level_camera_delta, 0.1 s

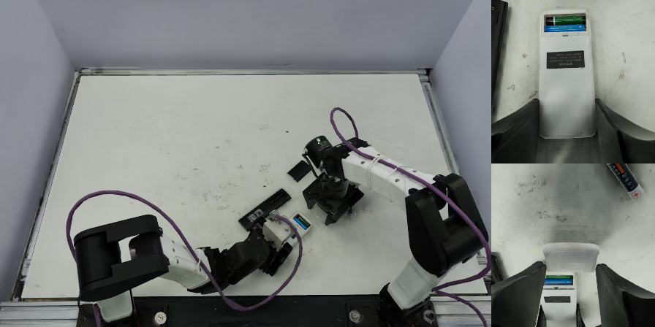R 190 907 402, 12 99 8, 67 -2 -75, 50. L 76 928 324, 66 47 59, 67 0 -74, 54. Camera 947, 0 86 51, 100 0 0

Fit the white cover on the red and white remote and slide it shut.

R480496502500501507488 L482523492496502511467
